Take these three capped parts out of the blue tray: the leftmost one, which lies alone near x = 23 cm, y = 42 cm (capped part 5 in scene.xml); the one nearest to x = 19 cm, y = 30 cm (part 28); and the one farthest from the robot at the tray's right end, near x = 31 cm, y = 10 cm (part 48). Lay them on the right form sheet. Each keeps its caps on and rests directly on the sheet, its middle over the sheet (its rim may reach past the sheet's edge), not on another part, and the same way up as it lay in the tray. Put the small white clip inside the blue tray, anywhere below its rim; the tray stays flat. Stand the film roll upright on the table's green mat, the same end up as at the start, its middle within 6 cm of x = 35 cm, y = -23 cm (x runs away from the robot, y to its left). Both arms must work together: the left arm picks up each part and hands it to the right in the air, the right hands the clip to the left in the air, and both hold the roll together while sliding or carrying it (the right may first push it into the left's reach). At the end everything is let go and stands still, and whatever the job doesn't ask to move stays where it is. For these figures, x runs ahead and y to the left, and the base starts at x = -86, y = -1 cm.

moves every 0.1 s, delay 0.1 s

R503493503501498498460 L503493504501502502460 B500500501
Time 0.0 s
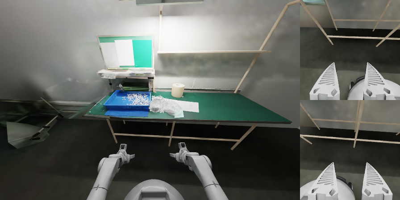C533 R562709346500586551600500501119e554604227 L446711343496586552600505500119e437604226 E500533

R506486507502496496460 L505487508503505504460
R511475511503492492460 L508476515505509507460
R515467514504489489460 L510468520507512510460
R519461517506487487460 L512461524508513511460
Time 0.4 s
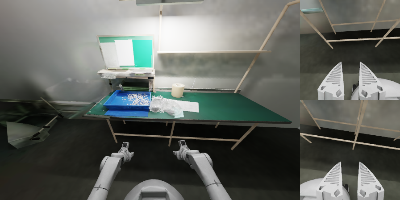C533 R564702350502584554599492508056e558604226 L450704348496582556599511491056e436603226 E500533

R520459518506486486460 L512461523508514512460
R520459517505486486473 L512460524508514512473
R520458518505487487491 L511459526508514512490
R519457521506487487500 L512459527508514512500
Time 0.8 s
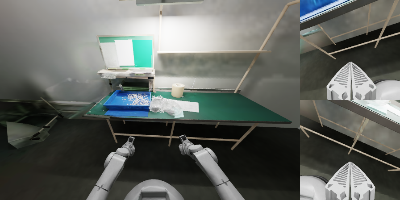C533 R571686356506579561593474525000e570604225 L457689357496575566592528474000e430602229 E500533

R517457522506487486500 L514459527509514512500
R515458522506487487500 L515459527509514512500
R514457523506487487500 L516460527508515512500
R512458523506487487500 L517460528509515512500
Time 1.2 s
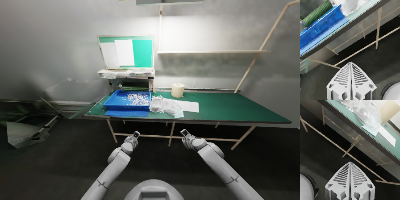C533 R576670364508573568581456538000e584602227 L464674367499567575580546461000e424600237 E500533

R510459522506487487500 L517460529509514512500
R509459522506488487500 L519460528509514512500
R506459523506488488500 L518459529509514512500
R505460524506488488500 L519461529509514512500
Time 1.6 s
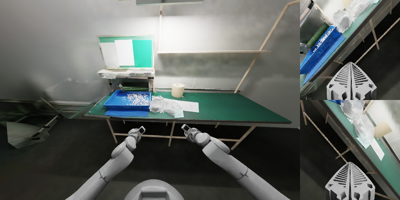C533 R580655372508567574565440546000e598597232 L473659376505558581562562452000e418597248 E500533

R503460523505488488500 L520461530509514512500
R502460523505488488500 L522460530509514512500
R502459524506488489500e521483513 L524459531510514512500
R500461524506488489500e519483512 L525459531510515511500e494483531
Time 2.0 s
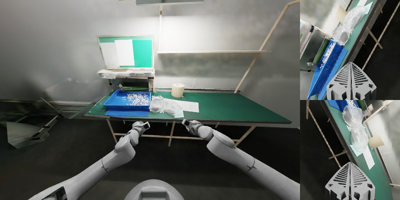C533 R581641380505560580547428551000e609590238 L483646386513550585540576449000e413591262 E500533

R498463522505488489500 L524460531510515511500
R498462523505489489500 L525462528509514512500
R499461523506489489500 L525462529509514512500
R498460523506488489500 L525460531509514511500
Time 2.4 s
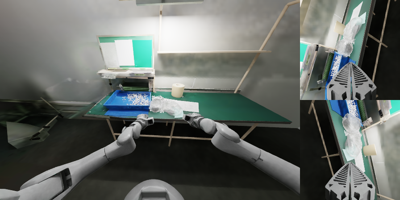C533 R580627389501554584528419552000e616583243 L494632397524543587517586453000e412583273 E500533

R498462522505488488500 L525460530509515511500
R501462523505490488500 L525462528509514511500
R501465521505490489500 L524463527509513511500
R501472517504492492500 L518471521507510509500
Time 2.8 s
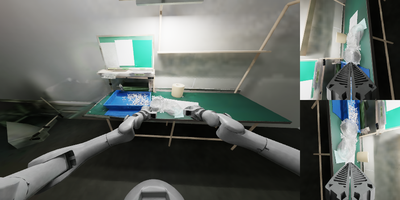C533 R578611397494548587505413549000e622574248 L506617408536537585493593463000e411574285 E500533

R502479512503494494500 L512477516506508506500
R502488507502497497500 L506489508503504503500
R502494503e498503500 L501496503
R501498502e497505500
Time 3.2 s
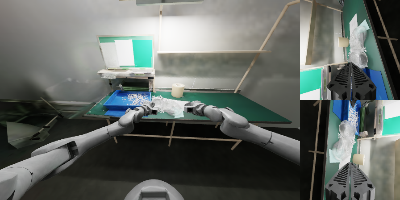C533 R579606400492546588498411546000e625570250 L509612412540535585486594468000e411570289 E500533

R499503499
R499503499
R499503499
hold
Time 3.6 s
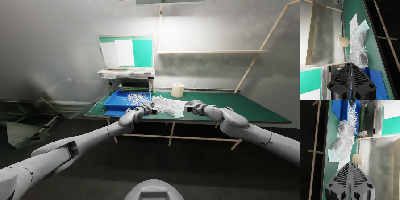C533 R579606401492546589498411546000e624571250 L509612412540535585485594468000e411570289 E500533

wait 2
B505499500
B510498499
B515497498
B519496498
B521495498
B522494497
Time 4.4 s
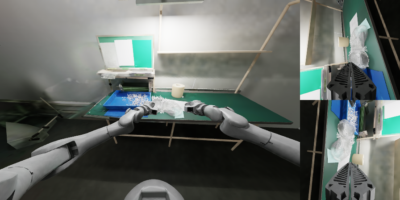C533 R579606401492546588498411546000e624571250 L509612413540535585485594468000e411570290 E500533

B522494497
B522494497
B522494497
B522494498
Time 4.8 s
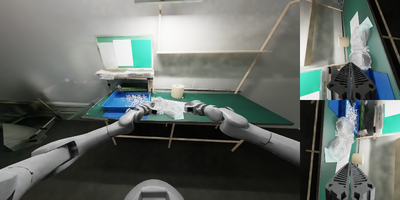C533 R581612402492546588498411546000e627577252 L511617413540535585485594468000e414575289 E500533

B522494498
B522494497
B522494497
B522494497
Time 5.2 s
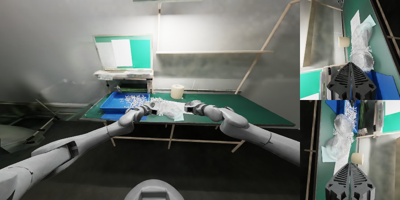C532 R575608406493546588498411546000e619573255 L505613418541535584485594468000e406571295 E500533

B522494497
B522494497
B522494497
B522494497
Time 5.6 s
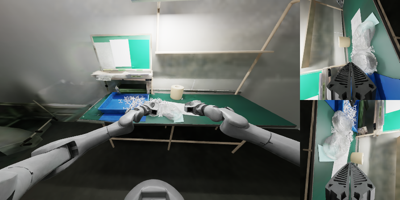C532 R580616406492546588498411546000e625581255 L511621417540535585485594468000e412579294 E500533

B522493497
B522493498
B522493498
B522494497
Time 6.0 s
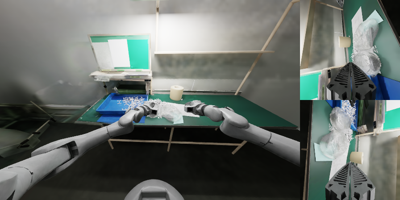C533 R579615403491546588497411546000e627580253 L509620413539535585486594468000e413578289 E500533

B521494497
B521494497
B521494497
B522494497
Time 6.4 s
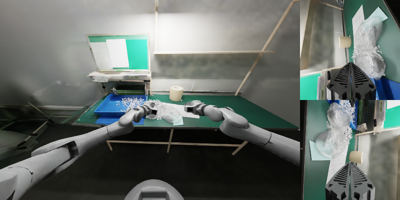C533 R580613404492546588498411546000e627578253 L511618415540535585485594468000e413576291 E500533

B522494497
B522494498
B522494498
B522494497
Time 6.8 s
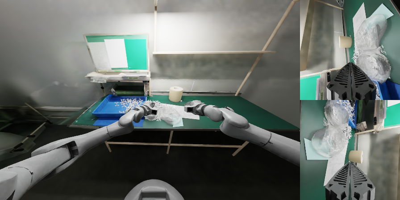C533 R578612404492546588498411546000e624577253 L509617415540535585485594468000e411575292 E500533

B522494497
B522494497
B522494497
B522494497
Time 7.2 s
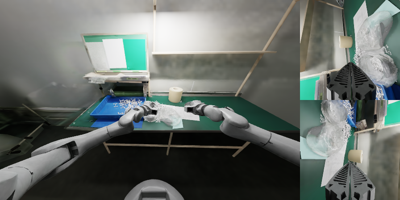C533 R577612404492546588498411546000e624577253 L508617415539535585485594468000e410575291 E500533

B522494497
B522494498
B522494497
B522494497
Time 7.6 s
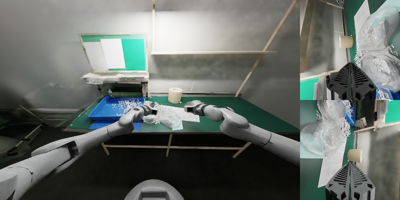C532 R579611406492546588498411546000e625576255 L510616417540535585485594468000e412574294 E500533

B522494497
B522494497
B522494498
B522493498
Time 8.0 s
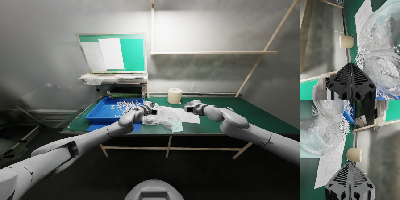C533 R579612404493546588498411546000e623577253 L509618415540535584485594468000e410576293 E500533

B522493497
B522493497
B522494497
B522494497
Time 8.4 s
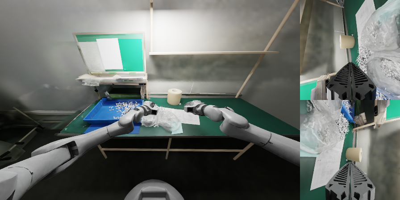C533 R576612403492546588498411546000e622578253 L507618414540535585485594468000e409576291 E500533

B522494497
B522494497
B522494497
B522494497
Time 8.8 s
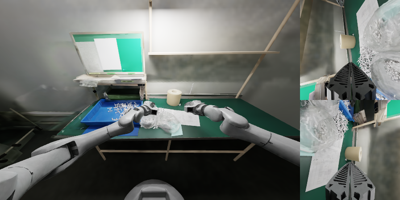C533 R578611404492546588498411546000e625576253 L508616415540535585485594468000e411574291 E500533

B522494497
B522494498
B522494498
B522494497
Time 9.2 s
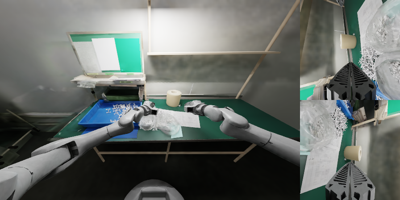C532 R579610404492546588498411546000e624575254 L509615416540535585485594468000e411573293 E500533

B522494497
B522494497
B522494497
B522494497
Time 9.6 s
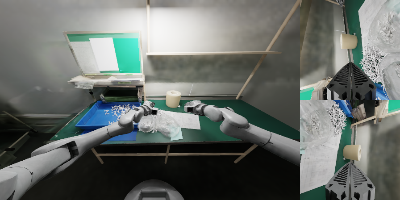C532 R577611403492546588498411546000e624576252 L507616413540535585485594468000e410574290 E500533

B522494497
B522494497
B522494498
B522494498
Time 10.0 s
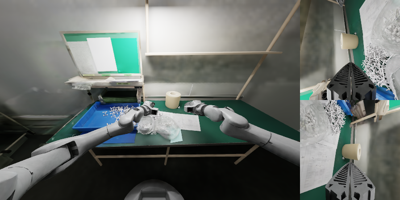C532 R578610405491546588498411546000e624575255 L508615416539535585486594468000e411574292 E500533

B522494497
B522494497
B522494497
B522494497
